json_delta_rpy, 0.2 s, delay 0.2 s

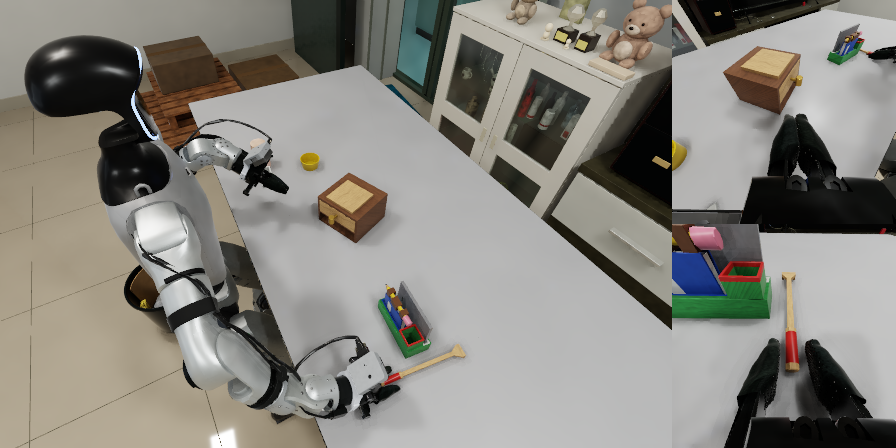R 267 -388 9, 90 -11 -42, -12 -99 0, 26. L 257 94 112, 65 -64 -42, -70 -71 0, 0. Camera 63 -555 719, 31 59 -74, 89 -46 0

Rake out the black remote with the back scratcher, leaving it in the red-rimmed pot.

{"right": {"position": {"x": -0.5, "y": 0.6, "z": -0.6}, "rotation": {"roll": -0.1, "pitch": 0.5, "yaw": 0.4}, "grip": 0.00}}
